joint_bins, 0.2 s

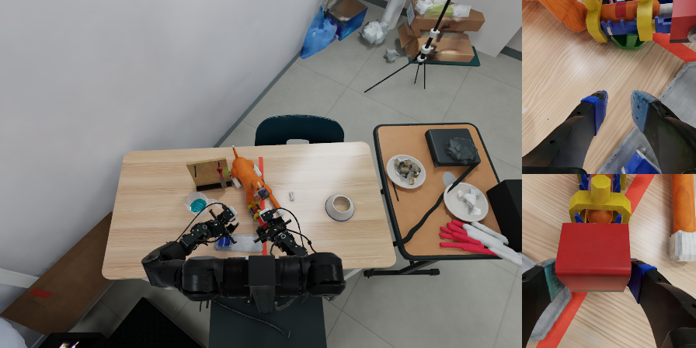R joints 2 15 -42 84 15 -10 -32, 271 -13 53, 57 33 -75, 50 -87 0, 46. L joints -22 -51 65 82 -39 -14 8, 278 108 72, 44 -56 -70, -79 -61 -1, 19. Camera -122 -6 1276, 46 1 -89, -2 -100 -1

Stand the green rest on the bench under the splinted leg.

129 127 128 127 128 128 128 0 128 128 128 130 128 130 132 50
